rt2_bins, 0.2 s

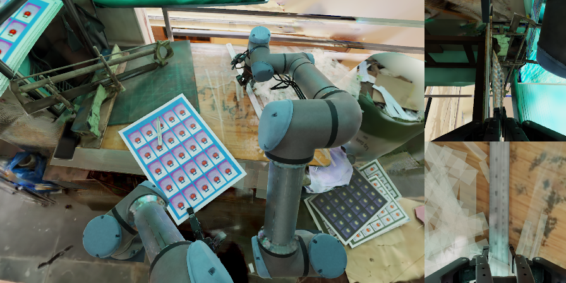R 715 -117 14, 0 0 -100, -38 93 0, 30. L 112 95 22, 90 43 4, -4 -2 100, 3. Camera 17 9 965, 38 2 -92, 8 -100 1

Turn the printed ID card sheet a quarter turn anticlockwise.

0 128 128 128 128 128 128 255 136 123 127 128 128 144 255
